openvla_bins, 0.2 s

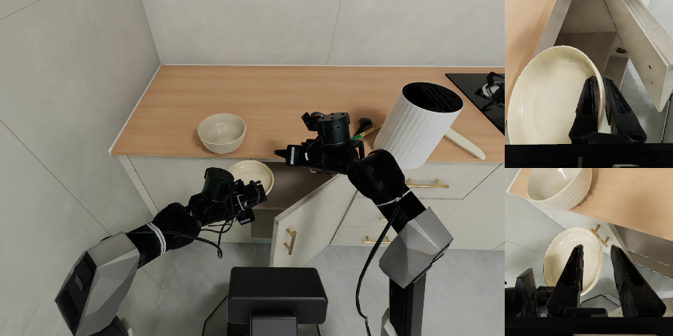R 80 -41 655, -62 -14 77, 78 -3 62, 32. L 23 80 669, 70 -9 71, 31 93 -19, 11. Camera 753, -1 -66 -75

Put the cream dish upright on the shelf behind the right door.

132 124 123 130 125 128 78 124 141 145 126 125 129 0
